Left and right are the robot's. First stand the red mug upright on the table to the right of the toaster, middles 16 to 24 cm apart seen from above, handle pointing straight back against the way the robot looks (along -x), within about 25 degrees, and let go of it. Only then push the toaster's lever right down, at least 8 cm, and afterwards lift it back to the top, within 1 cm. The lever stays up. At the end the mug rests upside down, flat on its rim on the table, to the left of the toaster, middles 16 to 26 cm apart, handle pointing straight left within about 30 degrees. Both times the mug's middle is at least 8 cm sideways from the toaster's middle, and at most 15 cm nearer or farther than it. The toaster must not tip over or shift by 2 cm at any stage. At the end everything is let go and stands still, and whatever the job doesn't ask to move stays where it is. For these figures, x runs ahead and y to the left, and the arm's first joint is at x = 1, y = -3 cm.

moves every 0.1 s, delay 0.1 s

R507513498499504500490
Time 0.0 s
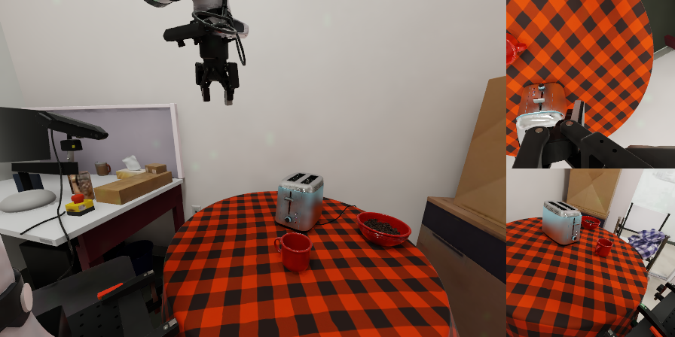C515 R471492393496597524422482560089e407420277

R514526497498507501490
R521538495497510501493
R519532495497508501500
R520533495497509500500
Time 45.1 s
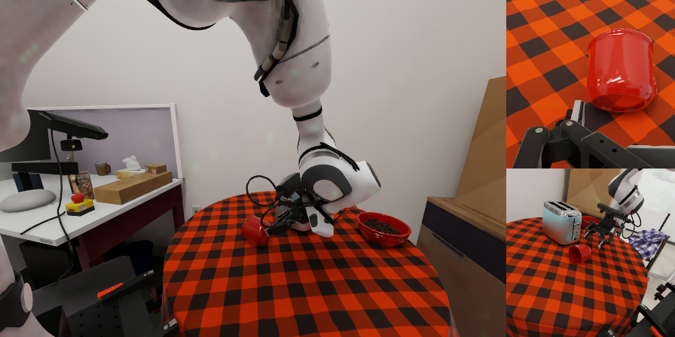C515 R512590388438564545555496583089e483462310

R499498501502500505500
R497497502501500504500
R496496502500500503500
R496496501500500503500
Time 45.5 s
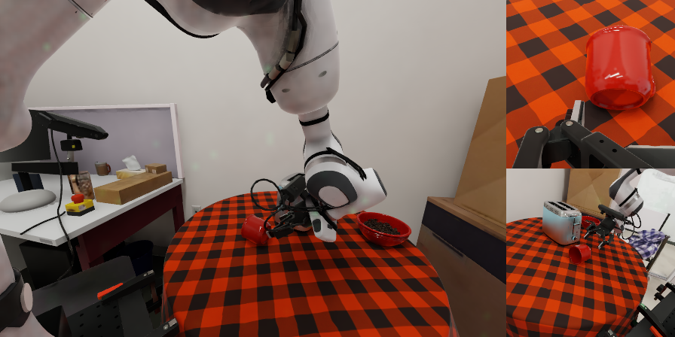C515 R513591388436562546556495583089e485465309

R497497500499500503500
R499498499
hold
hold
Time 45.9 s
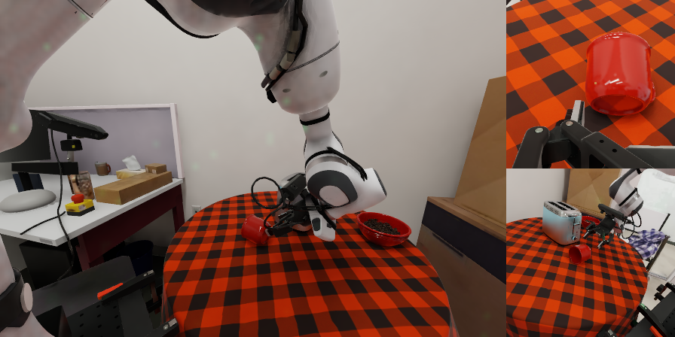C515 R512590388435560547556496583089e485465309

hold
hold
hold
hold
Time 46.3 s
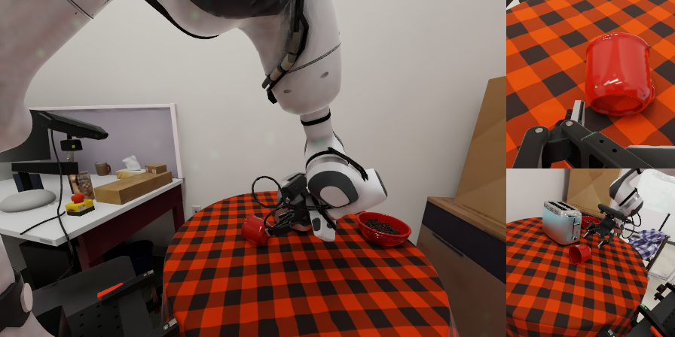C515 R512590389435560547556497583089e485465308

R499501498
hold
hold
hold
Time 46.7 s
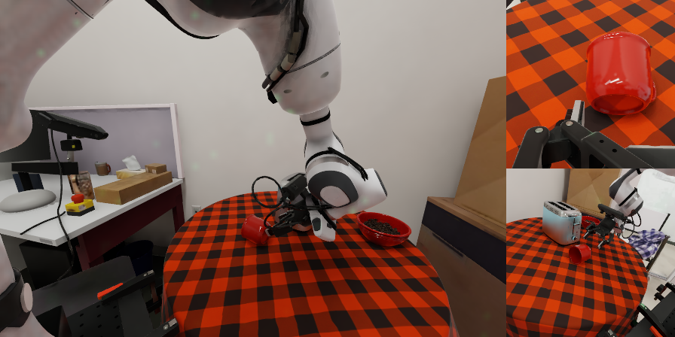C515 R512590388435560546556497583089e485465309

hold
R492508504498503502500
R483516508495505503500
R484515508496505503500
R483518511497504501500
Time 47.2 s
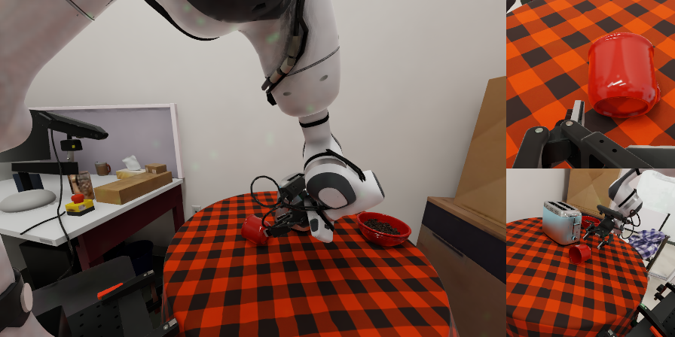C515 R510592389434560545557501582089e486466309

R484517513499503500500
R485516514499503499500
R489512511500503499500
R491510509500503499500
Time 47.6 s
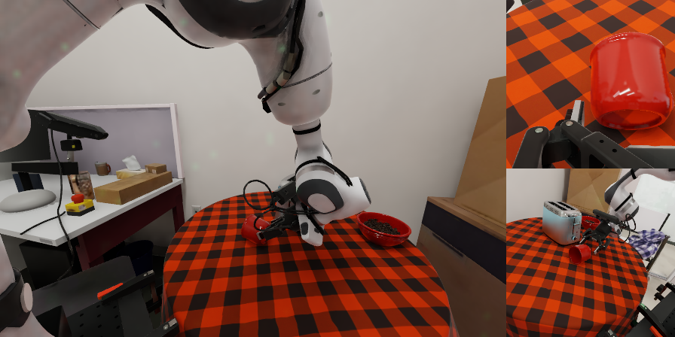C515 R505596392433559545557503582089e486468311

R493509508500503499500
R494508507500503498500
R493508508500503498500
R493508508500503498500
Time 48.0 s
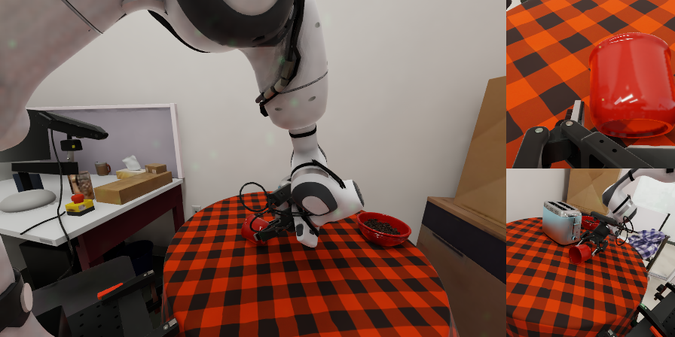C515 R503598393433560544557504582089e486469312

R493508508500503499500
R493508507500503499500
R495507506500503499500
R497506504501503498500
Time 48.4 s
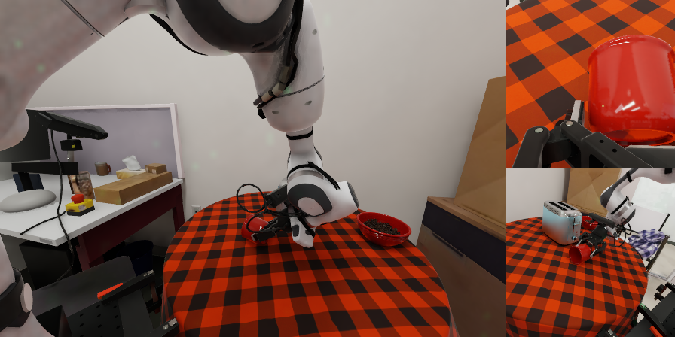C515 R501600395433560544558504582089e486470313

R499504503501503498500
R499503503501503498500
R500502502
R499502502
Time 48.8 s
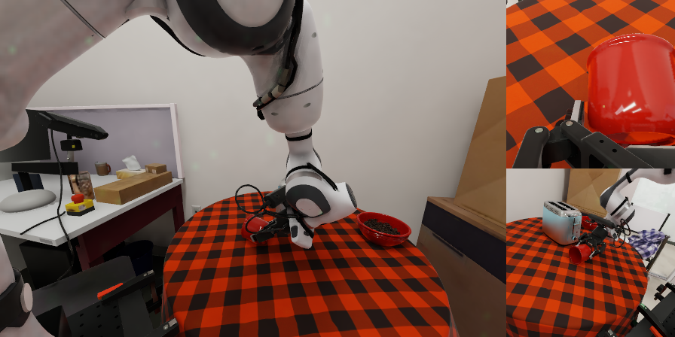C515 R501601395434560545558504581089e486470313

R499501501
hold
hold
R500498499
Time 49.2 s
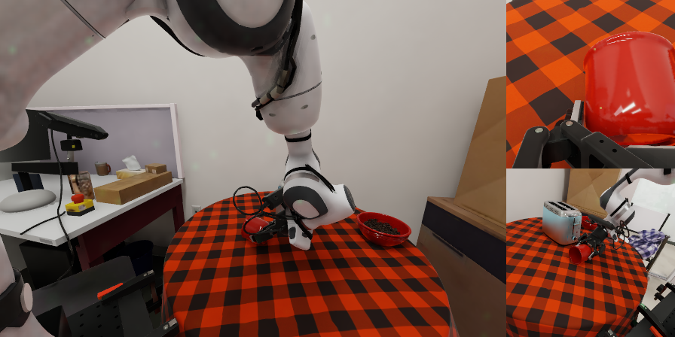C515 R500602396435560547560503580089e486470313

R500497499
R500497498
R500498498
hold
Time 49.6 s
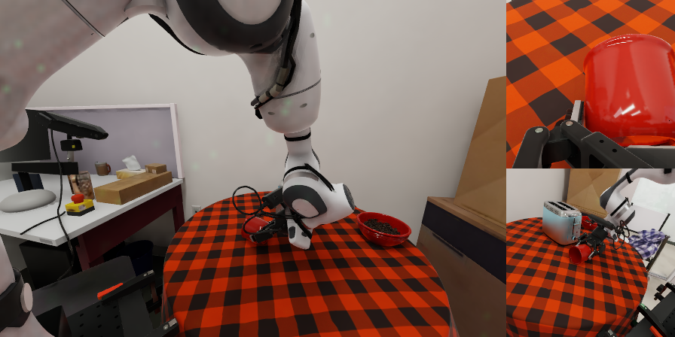C515 R500601396435560547560502580089e486469313

hold
hold
hold
hold
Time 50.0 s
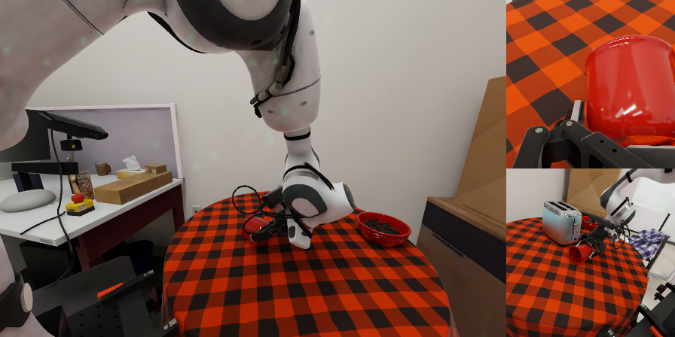C515 R500601396435560547560502580089e485469313

hold
hold
R501500501500500500460
R501500501500500500460
R501500500500500500460
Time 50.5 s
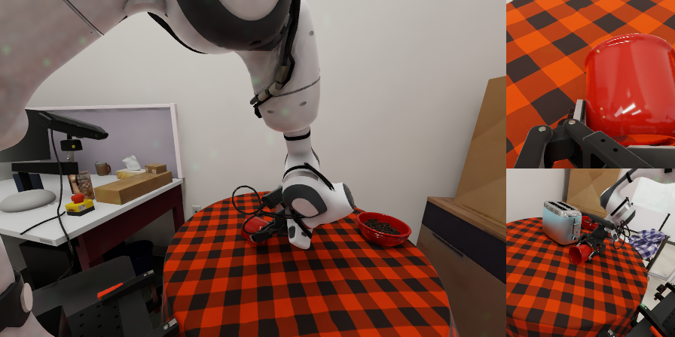C515 R500601396436560547560502580085e485469314

R501500501500500500460
R501500500500500500460
R501500500500500500460
R501477500501497497490
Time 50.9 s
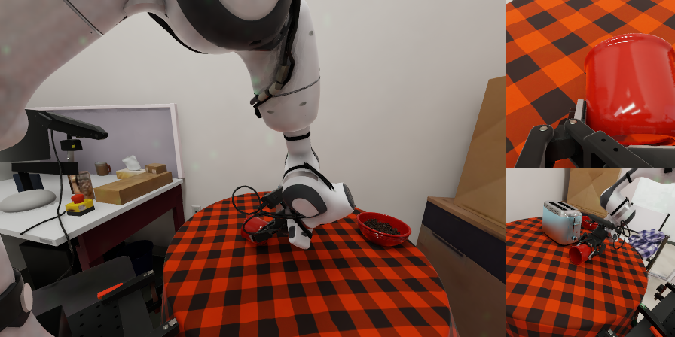C515 R500601396435560547560502580085e485468314

R501454500502494494490
R499450504504489488490
R494453506505485484490
R488468510505482481490
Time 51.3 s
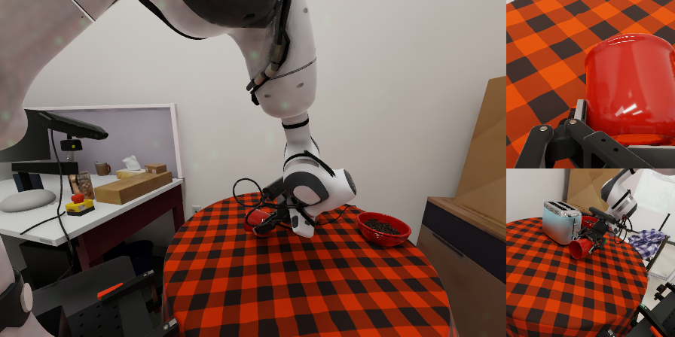C515 R503590398438564545554493584085e481462314

R486484513505482480490
R485496517505481479490
R486501519505481479490
R489503522506481479490
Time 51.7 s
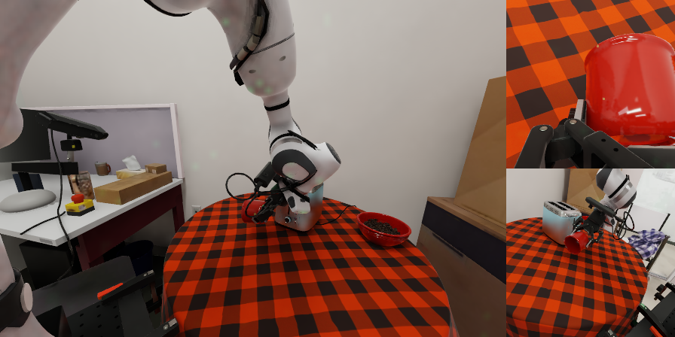C515 R500586404446574539535478591085e475455317

R491503523506482479490
R493502525506482479490
R494501526506481479490
R494500527507481479490
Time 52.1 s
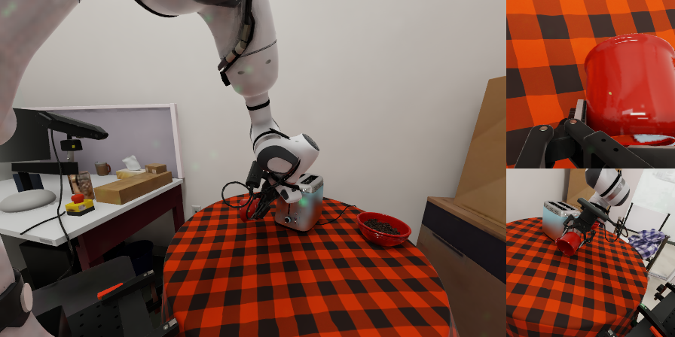C515 R498588412455582536516468593085e472454321

R495499529507481479490
R496499530507482479490
R497499531507482479490
R498499532507482479490
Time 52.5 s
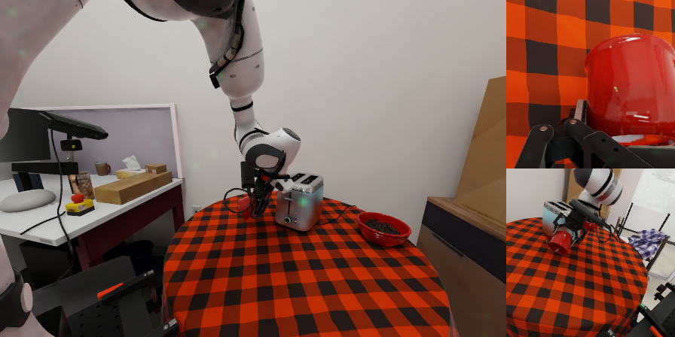C515 R497588422467588535491460591085e469453326

R499500533507481479490
R500501534507481479490
R501503535507482479490
R503504536507482479490
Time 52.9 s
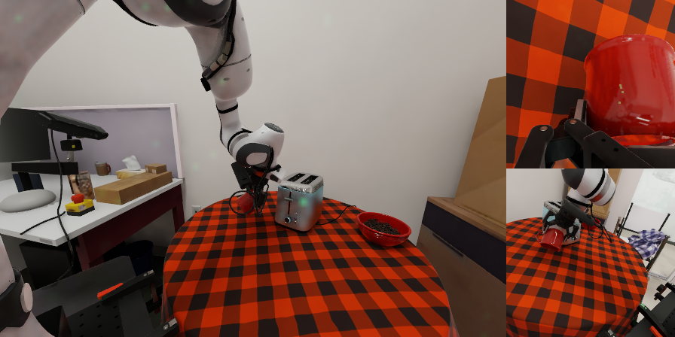C515 R496586433482591537463459583085e465454331

R505505537507482479490
R507505538507482479490
R509504538507482480490
R510504538507482480490
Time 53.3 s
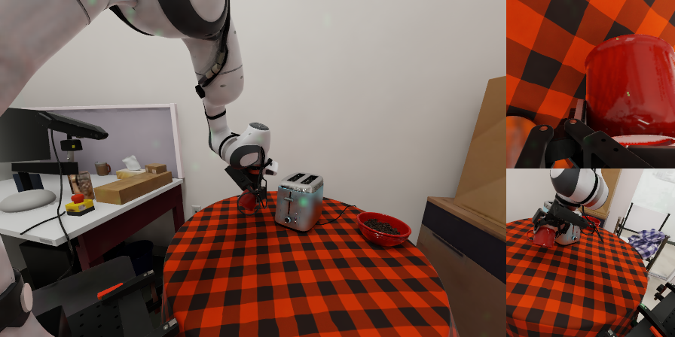C515 R496586441494591541443463573085e462456336

R511503538507482479490
R512503537507482479490
R511503537508482479490
R511504536508481479490
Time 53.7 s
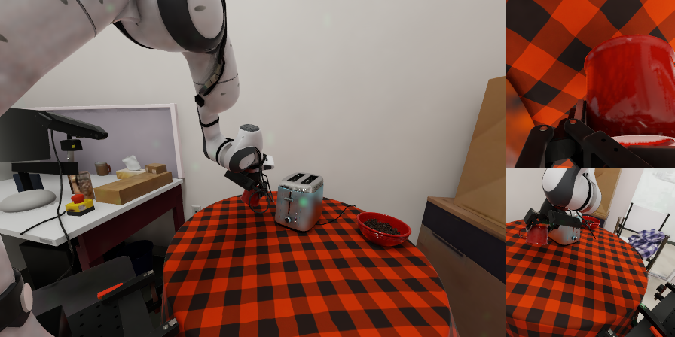C515 R498585450505588547424473559085e460459340

R512505534508481479490
R512511532507482479490
R511516530507482479490
R508525523506486484490
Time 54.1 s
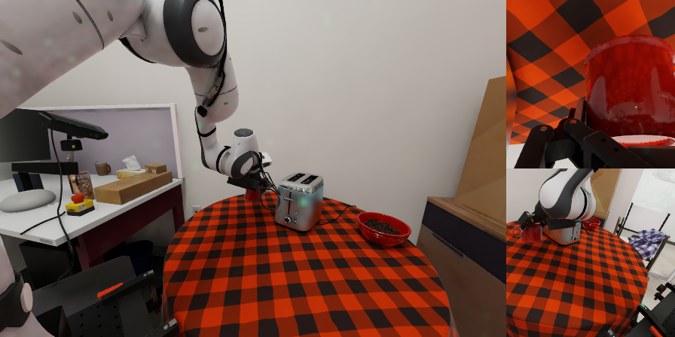C515 R501585458515583554410488543085e460465345

R505530517505490489490
R504531512503494493490
R504527510503495495490
R503522509503496496490
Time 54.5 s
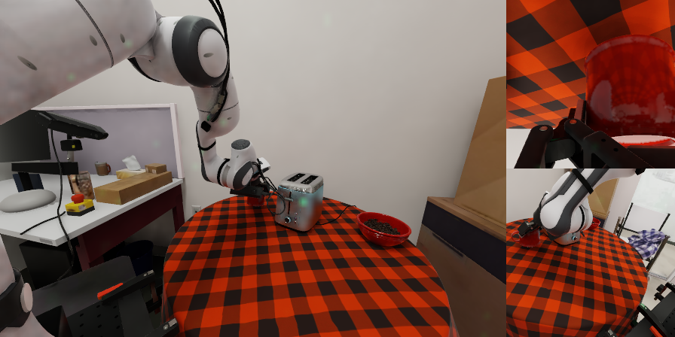C515 R502592461518579559406497534085e461473348

R502517509502497497490
R502515508502497498490
R501514508502497498490
R501514507502497498490
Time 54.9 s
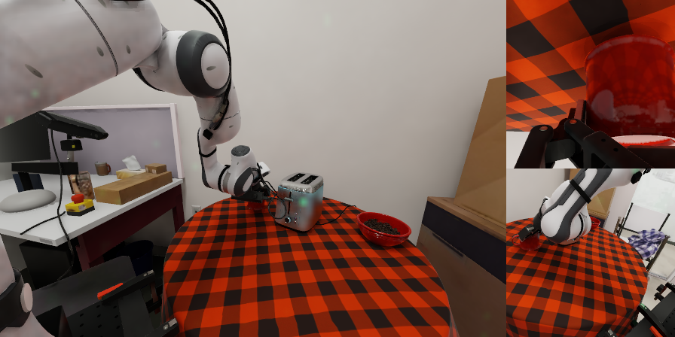C515 R502596462519578559405498532085e461476350

R501515506502498498490
R501513506502498498490
R501510506
R500508507
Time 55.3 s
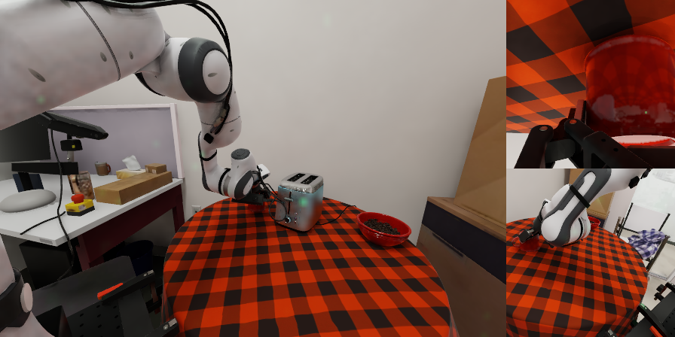C515 R502598462519578560405500531085e461478350

R500506506
R500505506
R500505505
R500505504
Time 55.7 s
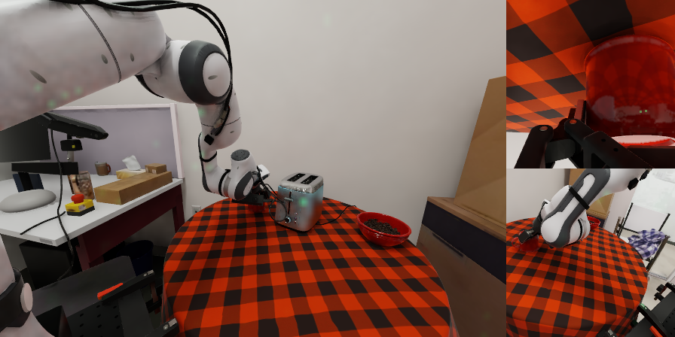C515 R502599463519577561405500530085e461480351

R501504503
R501503501
R500503500
R500503499
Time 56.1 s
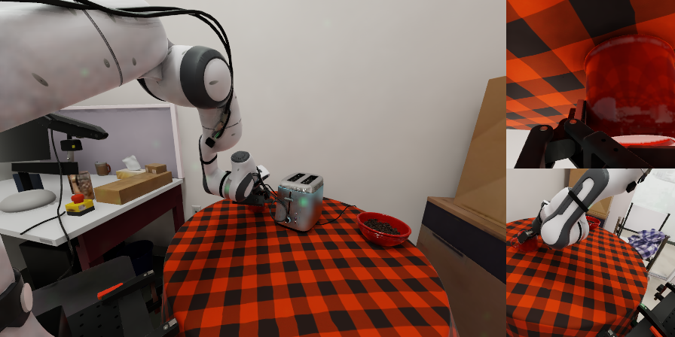C515 R502599464520576562404501529085e462481351

R499503498
R499503498
R499503498
R499502498499500501514
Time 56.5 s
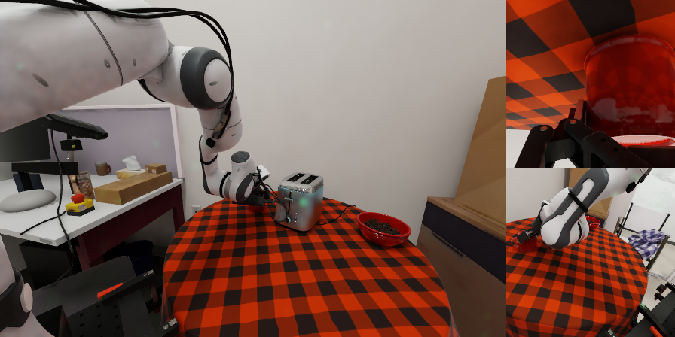C515 R503599464520576562404501530085e462482351

R499502497499500501505
R499502497499500501505
R499501498
R499495498
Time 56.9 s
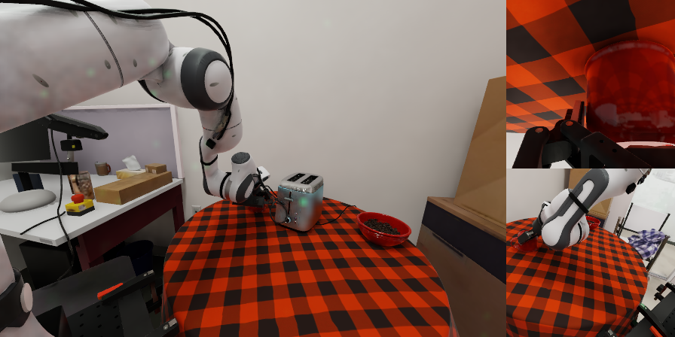C515 R503601463519577561405500530089e462482351

R498491498
R496485494
R495480489
R493473483
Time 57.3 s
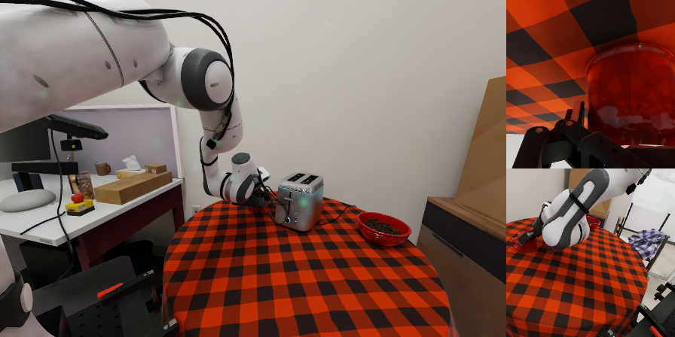C515 R503601463519577561405500530089e462481351

R491467477
R488454469
R485444461
R484434459
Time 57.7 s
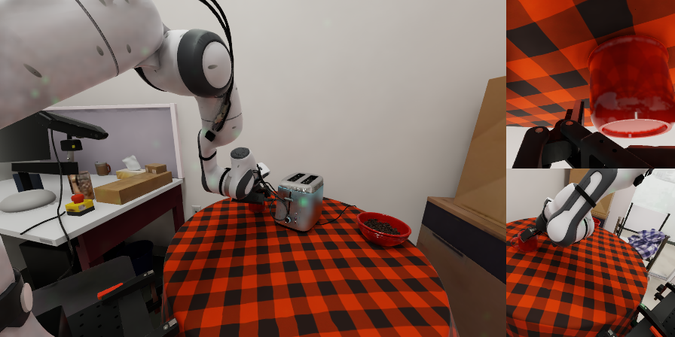C515 R502594459519576562405500530089e462474348

R483428458
R484425460
R484425462
R486446468
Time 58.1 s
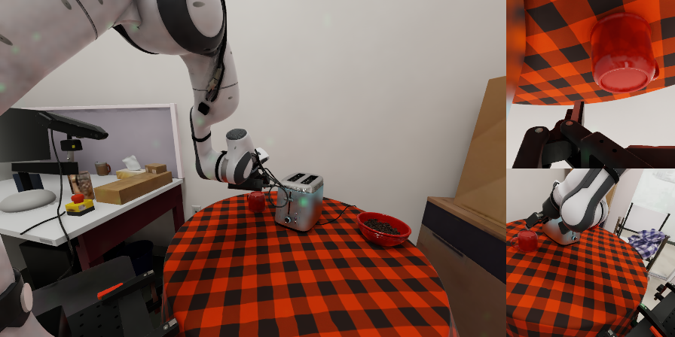C515 R500575452519575563405500530089e460458340

R488467475
R490484481
R491493487
R493496491
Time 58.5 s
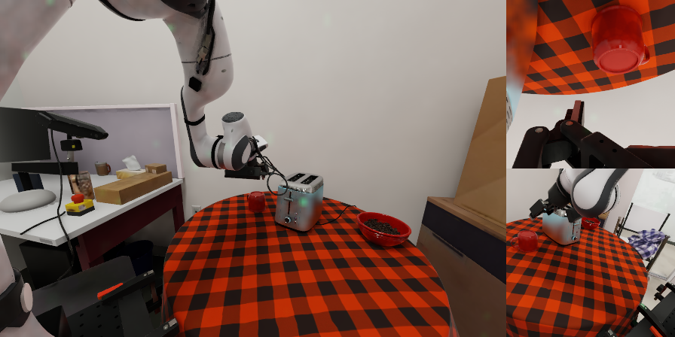C515 R498566447519576562405500530089e457448333

R495494493
R497493495
R498493496
R499495498
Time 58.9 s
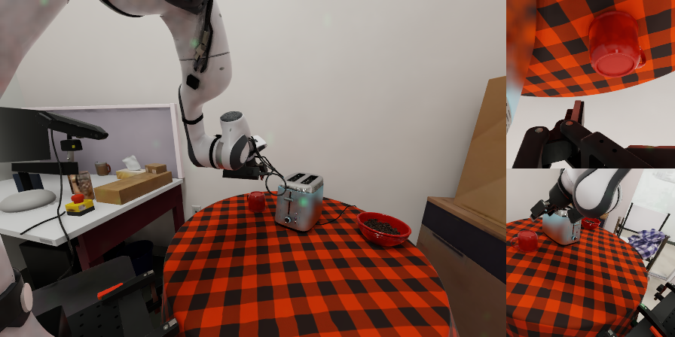C515 R497565445519577561404500530089e456447332

R500498499
hold
hold
R501502501
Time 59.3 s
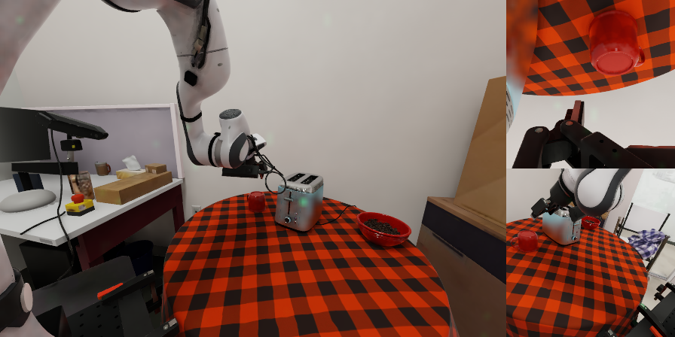C515 R497564445519577561404500530089e456446332

R501502502
R500501502
R500501502
R500501502
R501501502
R501501502
R501501502
R501501502
R501501502
R501501502
R501501502
R501501502
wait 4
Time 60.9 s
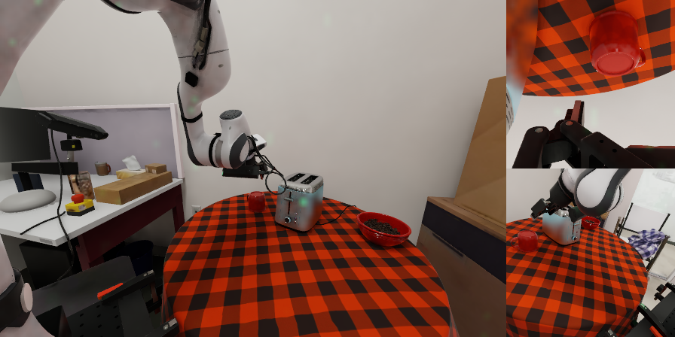C515 R497564445519577561405500530089e456447332

hold
hold
hold
hold
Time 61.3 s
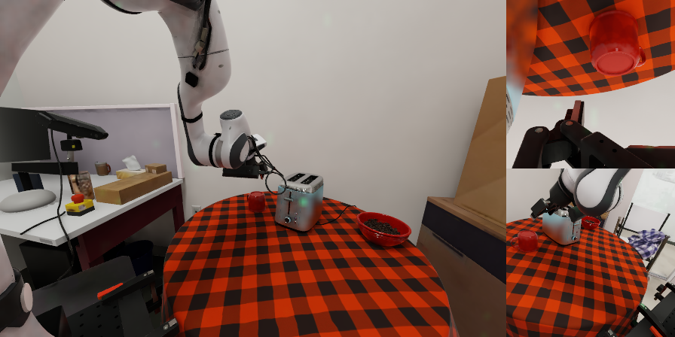C515 R497564445519577561405500530089e456447332

hold
hold
hold
hold
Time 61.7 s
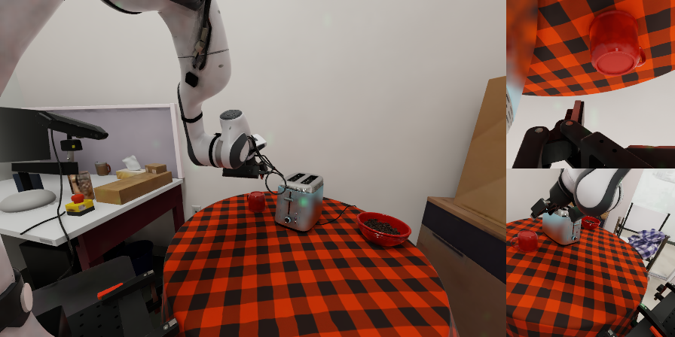C515 R497564445519577561405500530089e456447332

done
